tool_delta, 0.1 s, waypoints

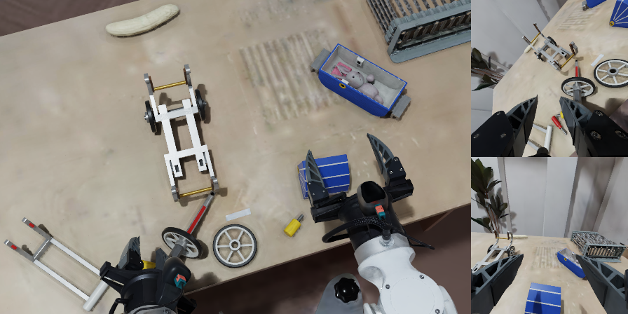R 162 826 326, -25 20 95, 96 -8 27, 89. L -137 893 191, -14 63 76, 80 53 -29, 37. Camera 1003, 0 93 36, 100 0 0

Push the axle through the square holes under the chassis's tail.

L502530498494488513499
